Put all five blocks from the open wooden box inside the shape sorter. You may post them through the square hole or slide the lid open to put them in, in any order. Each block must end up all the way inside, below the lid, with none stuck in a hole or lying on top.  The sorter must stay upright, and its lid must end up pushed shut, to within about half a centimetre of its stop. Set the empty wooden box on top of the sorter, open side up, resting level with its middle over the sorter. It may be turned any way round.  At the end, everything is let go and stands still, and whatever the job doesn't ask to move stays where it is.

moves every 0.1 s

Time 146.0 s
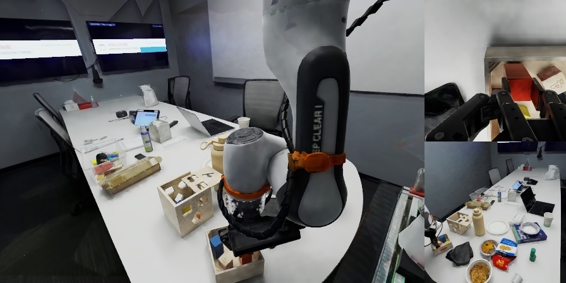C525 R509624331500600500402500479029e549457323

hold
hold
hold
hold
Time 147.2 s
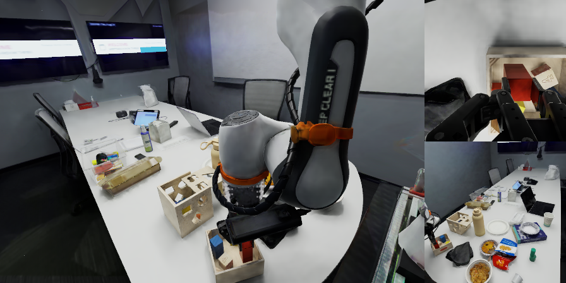C525 R509615330502600498402502479029e558451324

R507414507501493499490
R503415510501491499490
R493422517500489499490
R482431522499488499490
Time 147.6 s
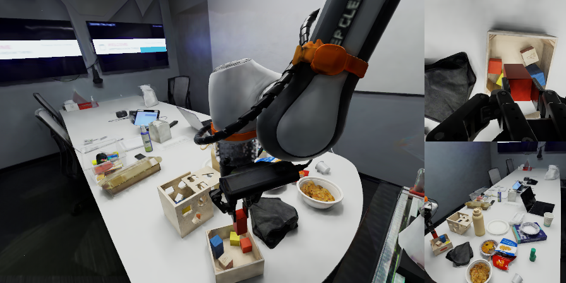C525 R505590335502600500405502469029e578439317

R474449525499489499490
R469465525498490499490
R468478523497491499490
R466488524497491498490
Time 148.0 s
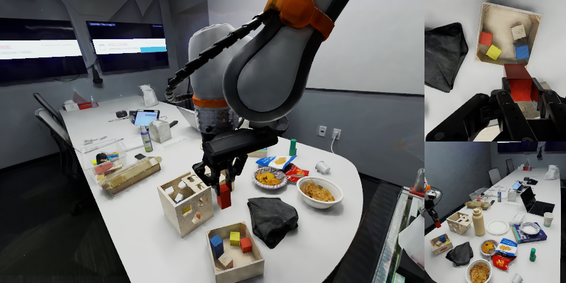C525 R496578343501600502409501460029e582438316

R464495525496492498490
R462499525497492498490
R460503526497492498490
R459504527497491497490
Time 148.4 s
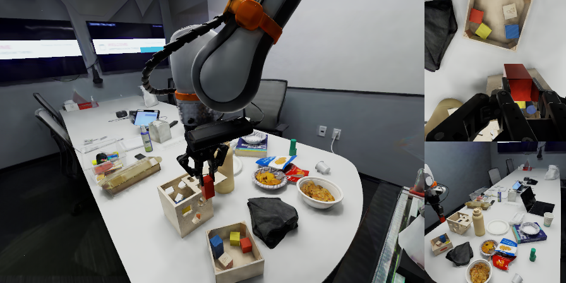C525 R486577351500600501411500454029e576441320

R459505527498491497490
R459507528498491498490
R462509526499491498490
R466509523499492498490
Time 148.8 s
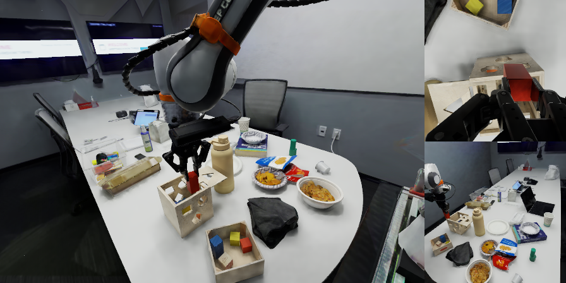C525 R474579360500600500416500446029e566446327

R472509519499493498490
R481505511499495498490
R486507507499495498490
R490507504500495498490
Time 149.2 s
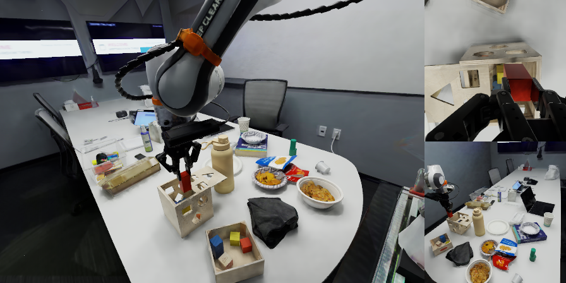C525 R468582365499600500418499443029e561451331

R492508503500496498490
R493507503500496498490
R493506502500496499490
R493506502500496499490
